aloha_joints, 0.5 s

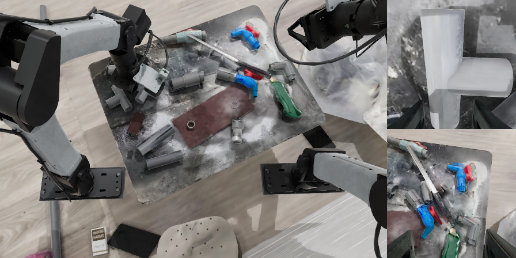R joints -3 67 70 -59 -21 -28, 290 -237 258, 54 34 -77, 53 -85 0, 60. L joints -24 105 61 -47 0 90, 277 162 21, -1 1 -100, -91 41 1, 42. Camera -90 15 731, 31 -3 -95, -3 -100 2
[-0.426, 1.827, 1.071, -0.828, -0.008, 1.572, 0.43, -0.047, 1.175, 1.229, -1.033, -0.369, -0.492, 0.61]

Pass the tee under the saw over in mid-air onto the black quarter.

[-0.425, 1.793, 1.105, -0.890, -0.003, 1.570, 0.43, -0.047, 1.174, 1.229, -1.033, -0.369, -0.492, 0.61]
